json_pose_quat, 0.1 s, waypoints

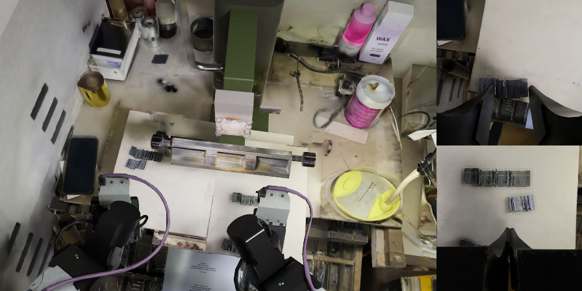R 219 -133 58, 75 -2 -67, -2 -100 1, 0. L 227 180 25, 75 12 -65, 12 -99 -5, 44. Camera 9 -44 901, 43 2 -90, 9 -100 2
{"right": {"position": [0.219, -0.133, 0.058], "rotation": [0.011, 0.912, -0.007, 0.409], "gripper": 0.000}, "left": {"position": [0.227, 0.180, 0.025], "rotation": [0.048, -0.908, -0.042, -0.415], "gripper": 0.044}}

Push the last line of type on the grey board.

{"right": {"position": [0.224, -0.133, 0.059], "rotation": [-0.028, 0.911, 0.068, 0.407]}, "left": {"position": [0.246, 0.170, 0.053], "rotation": [0.032, -0.891, -0.050, -0.450]}}
